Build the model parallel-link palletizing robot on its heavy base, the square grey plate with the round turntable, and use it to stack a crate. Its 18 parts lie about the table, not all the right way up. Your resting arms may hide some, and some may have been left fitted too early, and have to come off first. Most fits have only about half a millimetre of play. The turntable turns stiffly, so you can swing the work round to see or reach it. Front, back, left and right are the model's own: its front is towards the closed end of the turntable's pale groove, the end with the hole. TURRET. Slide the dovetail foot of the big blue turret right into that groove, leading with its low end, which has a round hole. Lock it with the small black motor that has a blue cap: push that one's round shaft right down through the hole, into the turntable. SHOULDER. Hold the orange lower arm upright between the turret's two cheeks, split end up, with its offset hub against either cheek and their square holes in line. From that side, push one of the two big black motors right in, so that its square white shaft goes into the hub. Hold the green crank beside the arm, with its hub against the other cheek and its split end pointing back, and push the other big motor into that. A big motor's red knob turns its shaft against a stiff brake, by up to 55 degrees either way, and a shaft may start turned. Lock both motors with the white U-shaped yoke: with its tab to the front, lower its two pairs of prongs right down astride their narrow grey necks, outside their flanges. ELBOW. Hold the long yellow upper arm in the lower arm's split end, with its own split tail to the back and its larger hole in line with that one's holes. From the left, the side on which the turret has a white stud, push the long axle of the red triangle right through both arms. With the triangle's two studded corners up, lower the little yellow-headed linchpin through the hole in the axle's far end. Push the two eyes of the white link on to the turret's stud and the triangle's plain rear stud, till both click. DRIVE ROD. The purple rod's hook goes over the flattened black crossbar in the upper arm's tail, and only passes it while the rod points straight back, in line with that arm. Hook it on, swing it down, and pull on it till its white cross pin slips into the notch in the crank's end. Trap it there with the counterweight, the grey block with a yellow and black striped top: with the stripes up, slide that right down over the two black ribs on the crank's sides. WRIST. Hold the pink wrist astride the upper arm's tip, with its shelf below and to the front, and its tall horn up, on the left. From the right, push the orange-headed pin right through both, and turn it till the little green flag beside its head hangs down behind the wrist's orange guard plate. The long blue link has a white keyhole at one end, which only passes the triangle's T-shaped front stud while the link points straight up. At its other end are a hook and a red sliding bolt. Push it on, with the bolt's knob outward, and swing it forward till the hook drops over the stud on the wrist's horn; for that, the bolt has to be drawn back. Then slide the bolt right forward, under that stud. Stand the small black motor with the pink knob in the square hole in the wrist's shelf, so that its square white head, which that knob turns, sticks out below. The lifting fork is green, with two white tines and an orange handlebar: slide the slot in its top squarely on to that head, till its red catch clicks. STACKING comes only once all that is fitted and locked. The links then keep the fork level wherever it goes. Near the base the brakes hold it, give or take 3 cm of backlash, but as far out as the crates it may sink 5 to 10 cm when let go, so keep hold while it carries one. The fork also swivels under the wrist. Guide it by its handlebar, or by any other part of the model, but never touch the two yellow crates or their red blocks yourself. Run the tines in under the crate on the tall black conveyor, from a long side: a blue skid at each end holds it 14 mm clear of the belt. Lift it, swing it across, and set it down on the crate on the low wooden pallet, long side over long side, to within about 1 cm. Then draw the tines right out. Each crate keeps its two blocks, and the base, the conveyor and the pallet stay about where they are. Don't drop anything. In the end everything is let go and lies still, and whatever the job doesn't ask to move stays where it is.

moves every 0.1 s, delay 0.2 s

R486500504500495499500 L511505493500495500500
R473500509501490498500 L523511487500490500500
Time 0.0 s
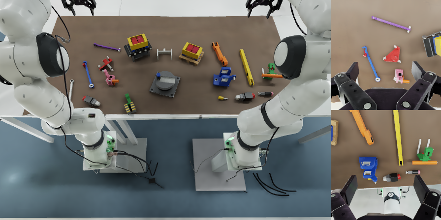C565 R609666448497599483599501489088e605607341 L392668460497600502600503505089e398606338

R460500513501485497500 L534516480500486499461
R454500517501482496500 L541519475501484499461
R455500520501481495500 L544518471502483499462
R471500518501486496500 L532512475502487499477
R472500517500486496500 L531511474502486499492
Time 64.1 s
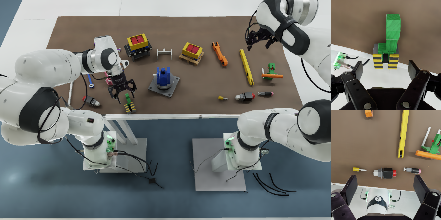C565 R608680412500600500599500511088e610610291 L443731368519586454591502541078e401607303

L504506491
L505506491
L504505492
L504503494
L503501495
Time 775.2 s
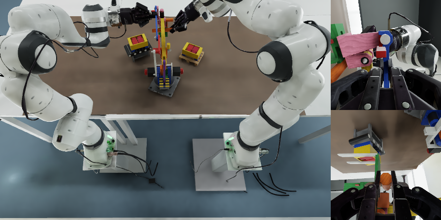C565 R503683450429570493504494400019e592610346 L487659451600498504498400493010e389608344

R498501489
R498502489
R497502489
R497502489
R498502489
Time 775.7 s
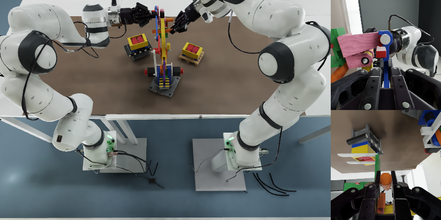C565 R503683448429570492504493400019e593609345 L487659451600498503498400493010e389608344

R498502491
R497502492
R497502492
R497502493
R497502493
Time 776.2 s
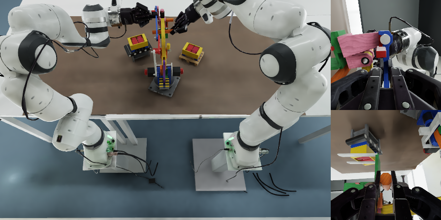C565 R503683446429570493504494400019e593609343 L487659450600498503498400493010e389608344

R497502493
R497502493
R497502493
R497502493 L499499502
R497501494 L499499502
R497501494 L499499502
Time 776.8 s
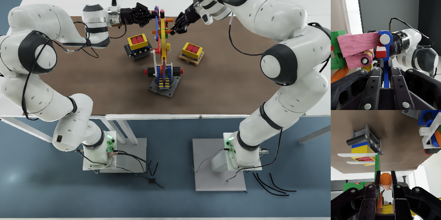C565 R503683446429570494503495400019e594609342 L487659450600498503498400493010e389608344

R497501494 L499499502
R497501494 L499499502
R497501494 L499499502
R497501494 L499499502
R497501494 L499499502
R497501494 L499499502
R500500500500500500490 L500500500
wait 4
R500500499
R500499499499500499490
hold
R500499498
R500499498499500499490
R500499498
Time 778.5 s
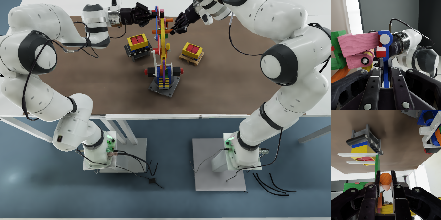C565 R503683446429570495502494400019e594609342 L487659450600498503499400493010e389608344

R500499498498500498490
R500499497
R500500496
R500500496
R500500495
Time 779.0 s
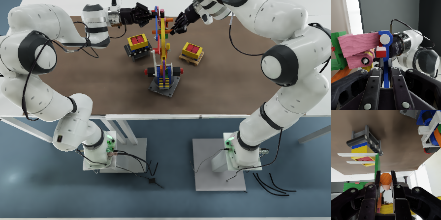C565 R503683446430571495501493400019e594608342 L487659451600499504499400493010e389608344

R500500495
R500500496
R500500496 L502500498
R501500496 L502499498
R501500495 L501499498
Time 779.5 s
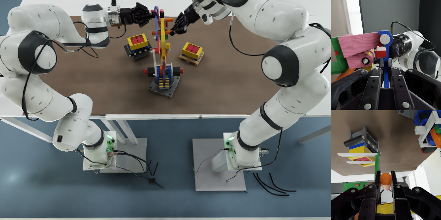C565 R503683444430572493502492400019e594608341 L487659451600499504499400493010e389608344

R500500495
R500500495
R500500496
R499500496
R499500496
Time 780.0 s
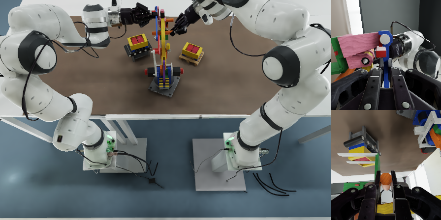C565 R503683443431572494501492400019e594608341 L487659450600499504499400493010e389608344

R499500496
R499500496
R499500496
R499500496
R499500499
R500500501
R500500502
R500500503
R500501504
R500501505
R500501506
R500501507
R500501508
R500501509
R500501510
R500501511
R500501511
R499501512
R499501513
R499501513
R499502513
R499502513
R499502513
R499502513
R500502512
R501502511 L502500499
R501502508 L502500499
R502502507 L503500498
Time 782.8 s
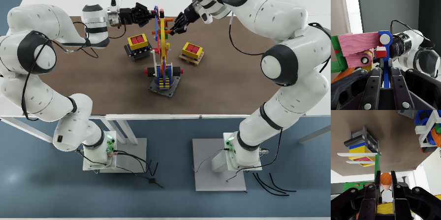C565 R502682445430571493502492400019e594609342 L486659451600498504499400493010e388608344

R502501505 L504500497
R502501505 L504500497
R502500504 L504500497
R502500504 L504500497
R502500503 L503500497
R502500501 L503500497
R502500500 L503500497
R502500499 L503500497
R502500499 L503500497
R502500499 L503500497
R502500499 L503500497
R502500499 L503500497
R502500499 L503500497
R502500499 L503500497
R502500499 L502500498
R501499499 L502501498
R501499499 L502500498
